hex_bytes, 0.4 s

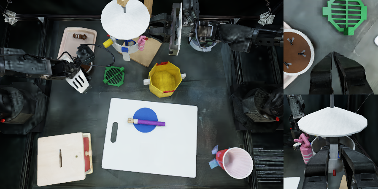R 11 452 312, -100 3 9, 9 1 100, 13. L -203 673 233, 33 92 21, 64 -6 -76, 0. Camera 721, 1 97 24, 100 -1 0

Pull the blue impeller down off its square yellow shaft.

800800800800800800FFF7E37C785F84D68084CFFF
